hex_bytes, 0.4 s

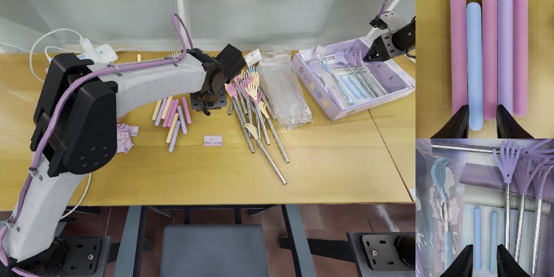R 512 409 490, -5 92 38, 94 -8 33, 19. L 1 507 383, -4 91 41, 99 -2 13, 22. Camera 530, 1 89 45, 100 -1 0

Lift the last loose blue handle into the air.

8118057F87FD7FD7FFCB88268087AA7D98257FAC32
